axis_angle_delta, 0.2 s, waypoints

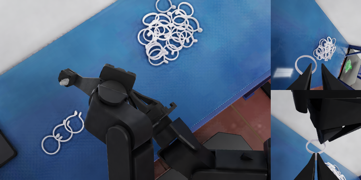R 496 32 114, 100 7 3, 4 -78 62, 3. L 536 33 146, 46 -47 -75, 36 -67 64, 18. Base. Camera 328 142 885, 21 -15 -97, -59 -80 0

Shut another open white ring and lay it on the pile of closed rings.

right position: 0.1 -0.2 -0.3; rotation: -0.41 0.91 -0.07 0.3; gripper: 0.0
left position: -0.2 0.0 0.0; rotation: -0.44 0.89 -0.14 0.7; gripper: 2.0
base: 0.0 0.0 0.0
